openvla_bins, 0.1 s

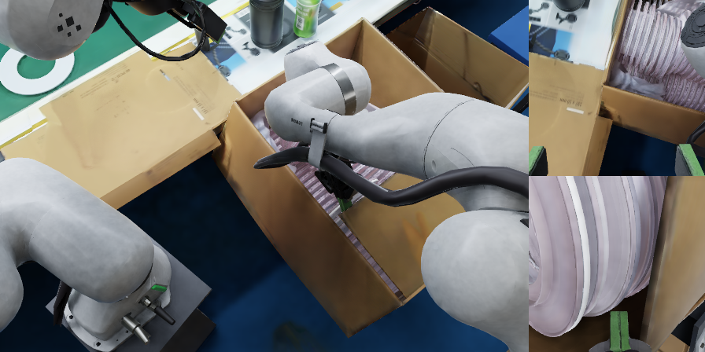R 175 64 867, 31 86 40, 53 19 -83, 0. L -103 -236 623, 29 2 96, 79 55 -25, 90. Camera 863, 0 -42 -91

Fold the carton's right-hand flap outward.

130 126 117 130 127 129 1 128 128 128 128 128 128 253
